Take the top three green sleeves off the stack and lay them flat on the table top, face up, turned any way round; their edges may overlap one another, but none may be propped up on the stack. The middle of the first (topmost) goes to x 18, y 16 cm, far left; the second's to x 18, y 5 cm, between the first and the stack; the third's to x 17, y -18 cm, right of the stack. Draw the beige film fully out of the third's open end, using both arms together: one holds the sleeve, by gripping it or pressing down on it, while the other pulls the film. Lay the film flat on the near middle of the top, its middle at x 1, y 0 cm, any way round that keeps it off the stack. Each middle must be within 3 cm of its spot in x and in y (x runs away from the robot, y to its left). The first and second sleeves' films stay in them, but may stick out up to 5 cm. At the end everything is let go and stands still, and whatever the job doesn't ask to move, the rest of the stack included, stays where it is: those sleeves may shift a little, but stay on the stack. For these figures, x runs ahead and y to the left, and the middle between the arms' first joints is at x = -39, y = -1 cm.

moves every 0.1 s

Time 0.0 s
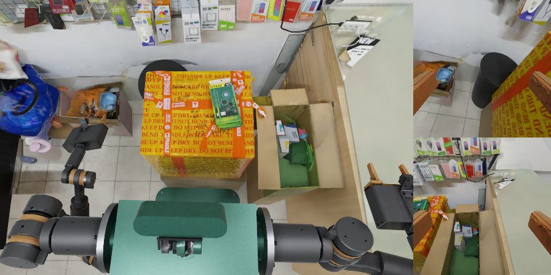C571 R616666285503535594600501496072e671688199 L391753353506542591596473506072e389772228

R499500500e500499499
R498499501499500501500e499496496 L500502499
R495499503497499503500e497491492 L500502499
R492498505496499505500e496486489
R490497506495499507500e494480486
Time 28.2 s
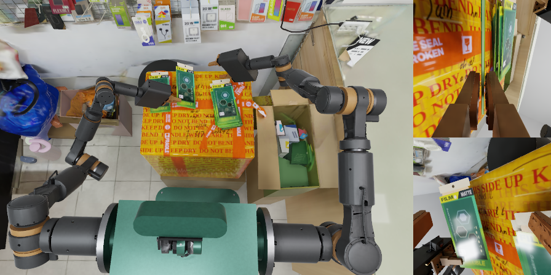C571 R511735397426562525559579480072e581644319 L477740365585553505553415502004e384747307

R503506501 L500510499
R504505501 L500510500
R503504501500500501500 L500511500
R503504501 L500511500
R502503501 L499506500499500500540
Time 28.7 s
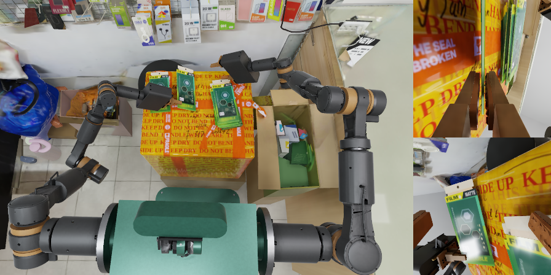C571 R513738397425561525558579480072e582646320 L477745365585553505553415502008e383749305

R502502501 L499502500499500501540
R502503500 L499500500500500501537
R501503500 L499500500500500501525
R500503500 L497501500500500504514
R500503500 L496500500500500506500
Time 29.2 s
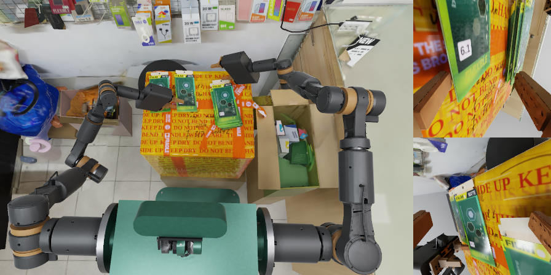C571 R514739397425561525558579480072e583647320 L476747364582557504557418503049e383748306

R500502500 L495500499500500505500
R500502500 L493501499
R500502501 L492501500500500502500
R500502501 L492501500499500503500
R500503500 L493500499
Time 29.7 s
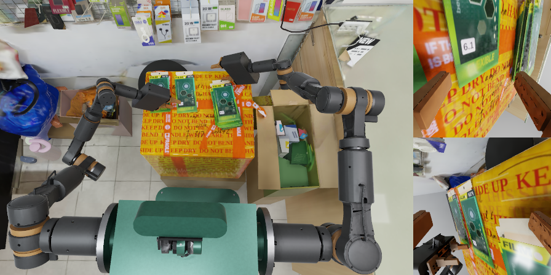C571 R514740397425561525558579480072e583648321 L472747364579561504561421503049e381746307

R500503500 L493500500
R500502500 L493500500
R500502500 L493500500
L493497499
L494495499
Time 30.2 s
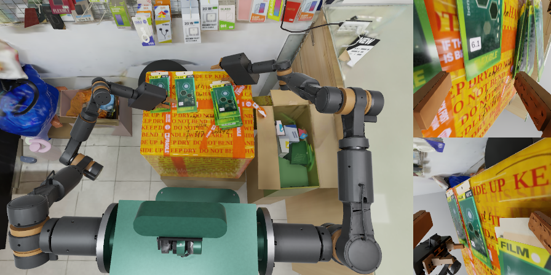C571 R514741397425561525558579480072e583649321 L469746364579561504561421503049e379746307

L495495500
L496496500
L497496500500500500514
L498496500500499500514
L498496500500499500507
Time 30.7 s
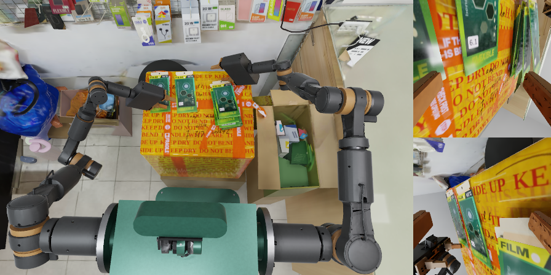C571 R514741397425561525558579480072e583649321 L467744364579561504561421503063e378745308

L499496500
L499496500
L499497500
L499498500
L499498500500500501509
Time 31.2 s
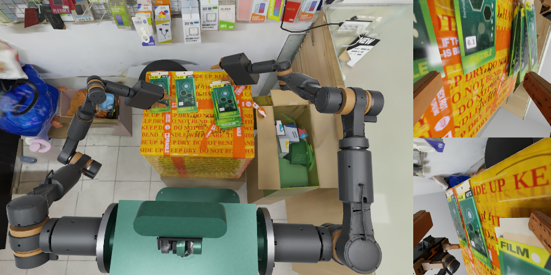C571 R514741397425561525558579480072e583649321 L467742364579561504561421503066e377744308

L499497500500500501509
L499497500
L499498500
L499498500
L499498500
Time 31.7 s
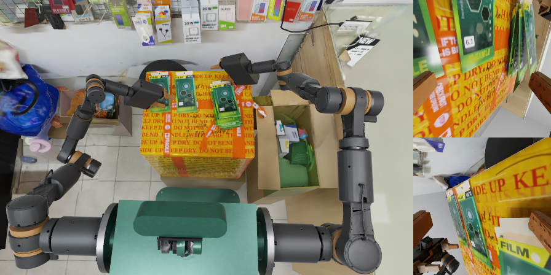C571 R514741397425561525558579480072e583649321 L466741364579561504561421503072e377744309

L499498500
L499498500
L499498500
L499498500
L499497500
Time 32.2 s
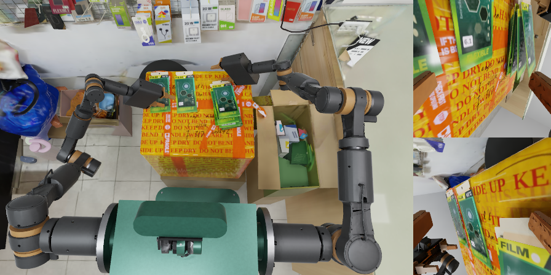C571 R514741397425561525558579480072e583649321 L466740364579562504561421503072e377743309

L499498500
hold
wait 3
L506500500500500498500e501502499
L521500499499498494500e505506496
L539501496497496490500e510511492
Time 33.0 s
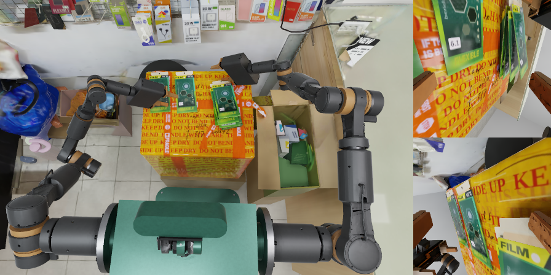C571 R514741397425561525558579480072e583649321 L472738364583556506556417506072e378744308

L553501491495495486500e515515488
L560497486494495483500e517518486
L560493483493495482500e518518484
L556490481493496482500e518517484
L547488480493497483500e516515484
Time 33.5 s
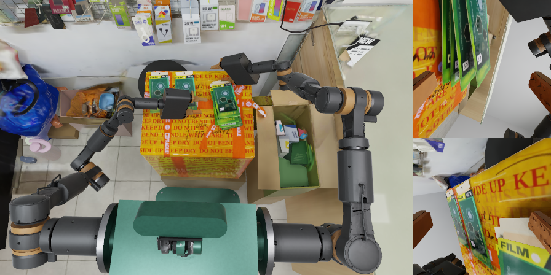C571 R514741397425561525558579480072e583649321 L503733356596527510524405521072e387752301

L534488483494497486500e512511487
L520493489497499492500e507507492
L507499495e503503497
hold
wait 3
L505501501500500501500
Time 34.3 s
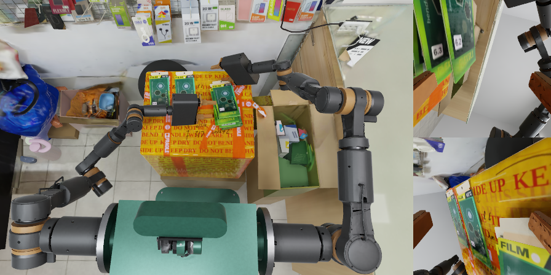C571 R514741397425561525558579480072e583649321 L510731352598518510515405526072e390755298

L509503501501500502500
L510503501
L511502501
L511502501
L511502501
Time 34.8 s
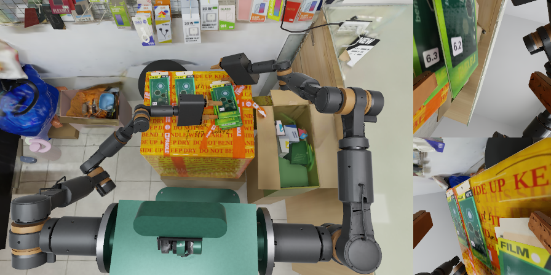C571 R514741397425561525558579480072e583649321 L516733352598519510516405526072e394755298

L510502501
L510502501
L506503500500500500460
L502504499500500500460
L500505499500500500460
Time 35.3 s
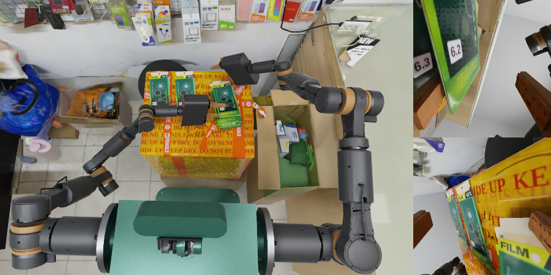C571 R514741397425561525558579480072e583648321 L519734353598519510516405525046e397755298

L500505499500500500460
R500496500 L500505498500500500460
R500492500 L500505498500500500472
R500491500 L500506499500500501483
R500491500 L500506499500500501495
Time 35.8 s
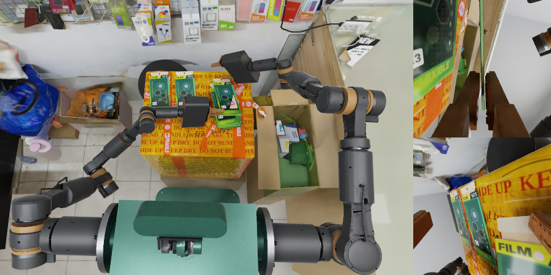C571 R514738398425560526557580481072e584647320 L519736352598519510516405525004e397756297

R505493501501500505500 L500498496
R511496502501500510500 L501492493
R514499502499500511500 L500491491
R512498502499500510500 L499493490
R507500502500500505500 L499497494
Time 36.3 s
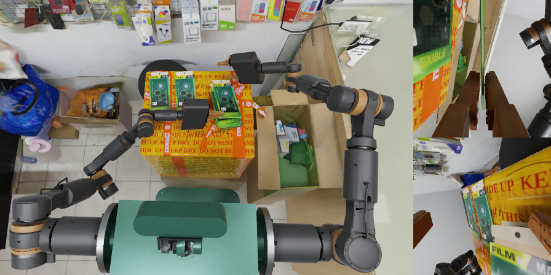C571 R519736398416548525544588481072e592652322 L519734348597520510517405525004e397757296

R507500502500500505500 L500495497501500497497
R509498502500499508500 L501492498502499495497
R508499501500499506500 L501494499502499497497
R508500502500500505500 L501495498502499497497
R508499502500500506500 L501493498502499496497
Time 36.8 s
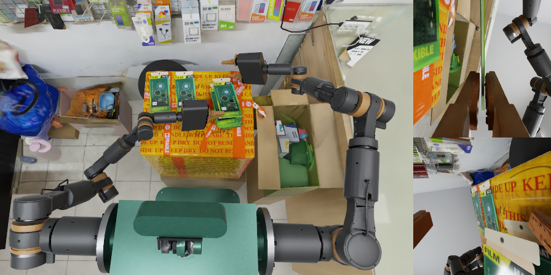C571 R522735399410537524534592483072e597657324 L519731347598513513510403522004e397758293

R508499501500500506500 L500494498502500497497
R505499501500500504500 L500496499
R507497502500500506500 L501494499502499497497
R510493502500499509500 L501491498503499495497
R508497502500500506500 L500495498502499497497
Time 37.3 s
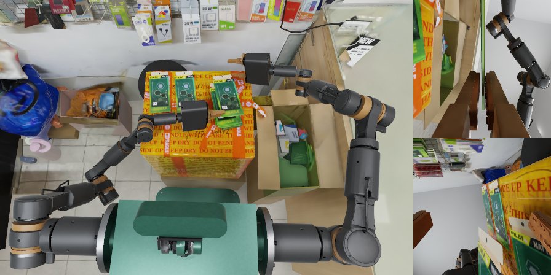C571 R526733399406526524523596484072e602663325 L519727347599506514504402518004e397760291

R508497502500500506500 L500494498502499496497
R510493501500499509500 L501491498503499495497
R508496502500500506500 L501495499502499497497
R503500501 L501498499
hold
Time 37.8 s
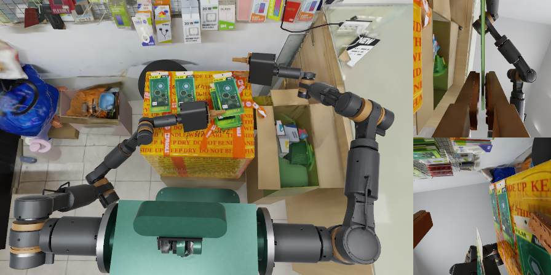C571 R530731400404517523514598484072e605668325 L519724346599500516498401515004e398761289

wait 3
R501500497e501498499
R506503490e507494498
R513505480500499499500e514490496
R517505471499499500500e519485493
R519502463499499501500e523483491
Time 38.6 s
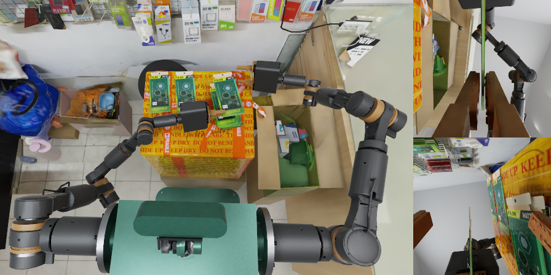C571 R535733389404517522514598484072e611663323 L520724346599500516498401515004e398761289

R518499456499499502500e526481489
R516494453499499503500e528481487
R513490450499499504500e528481485
R510485452500499505500e526482484
R506482455500499505500e524484484
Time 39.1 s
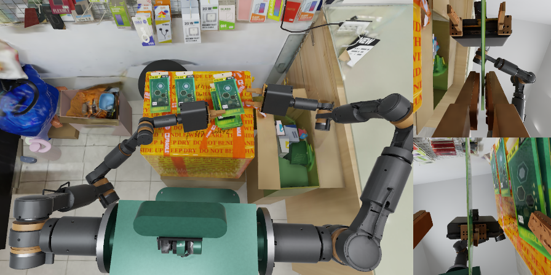C571 R541728363402510520507598484072e625653315 L520724346599500516498401515004e398761289

R503481461500500505500e520487486
R501484471500500505500e515491489
R500490483e508495494
R501496495e503498497
hold
